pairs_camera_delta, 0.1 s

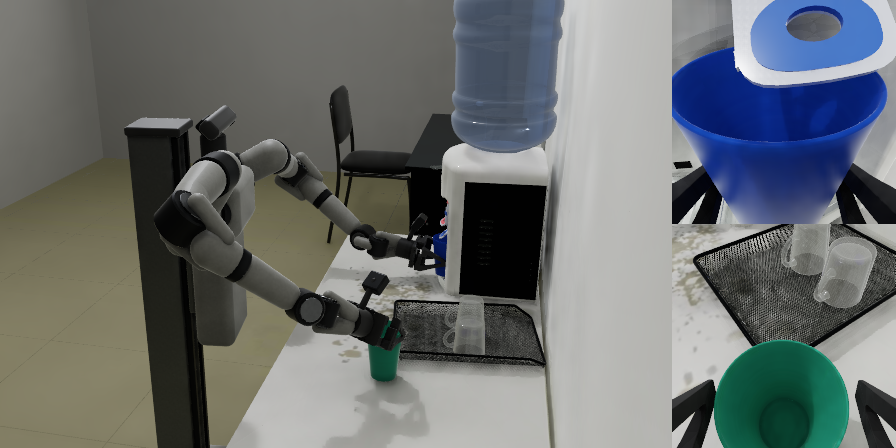R 104 225 1593, 57 25 78, 75 23 -62, 89. L 303 96 2078, 95 24 -22, -29 32 -90, 66. Base. Camera 873, 0 -94 -34

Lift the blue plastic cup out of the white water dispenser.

R: position x=+0 y=+0 z=+0 grip=+1 | L: position x=+0 y=+0 z=-1 rotation rx=+0.1 ry=+0.4 rz=+0.1 grip=-7 | base forward=+0 left=+0 turn_left=+0.0
